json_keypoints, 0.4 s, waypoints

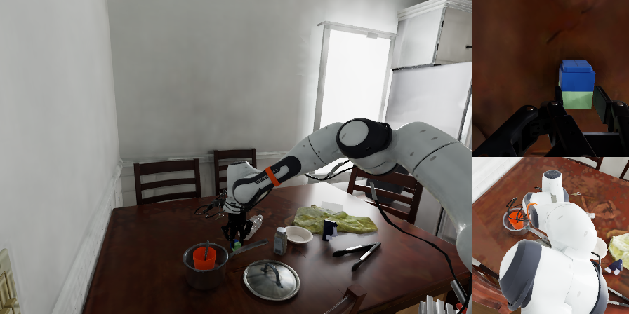R 704 -142 30, -2 -2 -100, -42 -91 2, 38. Camera 182 574 601, 59 -78 -22, -79 -61 3
{"arm": {"points": [706.0, -140.2, 150.3, 716.1, -115.8, 29.7, 692.0, -168.4, 31.0]}}

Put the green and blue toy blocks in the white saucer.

{"arm": {"points": [710.3, -142.5, 145.4, 715.0, -133.2, 25.5, 706.5, -151.3, 25.4]}}
